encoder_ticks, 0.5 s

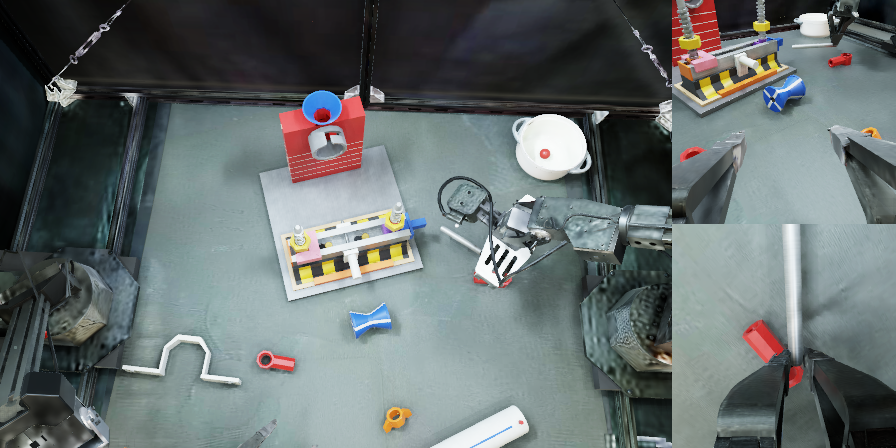R joints -23 -8 46 -4 46 15, 111 -224 56, 9 5 -99, 82 -57 4, 7. L joints -53 44 -3 69 106 -138, -186 86 110, 88 -47 -7, -46 -88 5, 56. Camera -180 24 943, 36 2 -93, 5 -100 0
1788,1959,2574,2001,2574,2223,7,1441,2543,2014,2830,3254,478,56

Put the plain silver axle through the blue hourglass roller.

1847,1970,2541,2054,2581,2001,0,1441,2543,2014,2830,3254,478,57
